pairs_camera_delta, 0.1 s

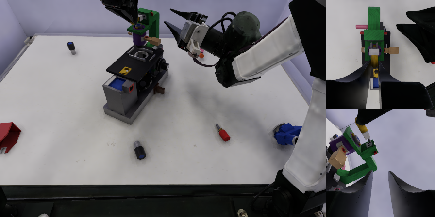R 22 -250 518, -89 -45 -1, 39 -75 -54, 32. L -77 -234 475, 34 -2 94, 89 34 -31, 13. Camera 483, 3 -65 -76

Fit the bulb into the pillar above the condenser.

R: position x=+0 y=+0 z=+0 grip=+1 | L: position x=+0 y=+1 z=+3 rotation rx=-0.2 ry=-0.5 rz=+0.0 grip=-13
